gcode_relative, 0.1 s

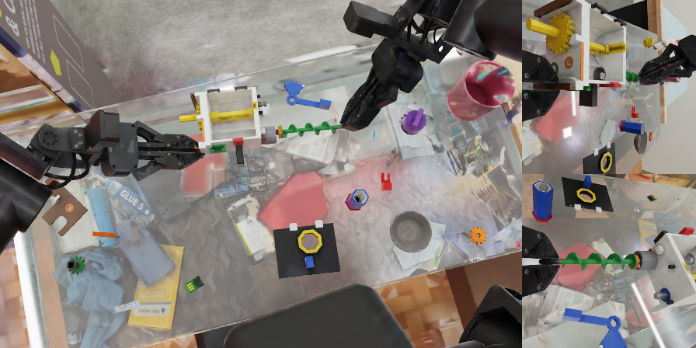R 401 -201 62, -37 55 -75, 85 -13 -51, 7. L 412 84 63, -12 -86 -50, -99 14 0, 7. Camera 167 23 961, 20 -5 -98, -24 -97 0

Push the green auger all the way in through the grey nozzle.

T1 G91 G1 X0.5 Y1.4 Z-0.6 A0.0 B0.0 C0.0 S0.0
T2 G91 G1 X0.0 Y0.0 Z0.0 A0.0 B0.0 C0.0 S0.0
